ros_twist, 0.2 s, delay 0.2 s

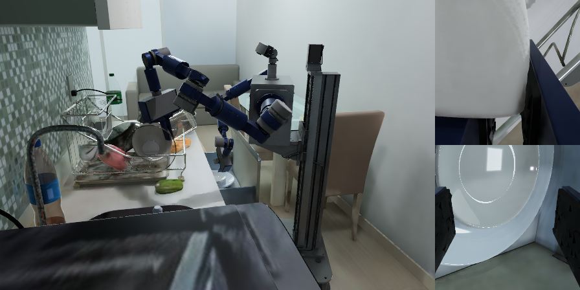R 285 -342 -245, 30 -60 -74, 34 -66 67, 51. L 399 310 166, -19 -8 -98, -55 -82 18, 9. Camera 37 1488 573, 13 -93 -34, -99 -14 0

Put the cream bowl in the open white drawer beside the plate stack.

right_twist: {linear: {x: 0.005, y: -0.008, z: 0.287}, angular: {x: 0.57, y: 0.17, z: -0.27}}
right_gripper: {position: 0.051}
left_twist: {linear: {x: -0.015, y: -0.087, z: 0.155}, angular: {x: -0.06, y: -0.02, z: 0.01}}
left_gripper: {position: 0.000}
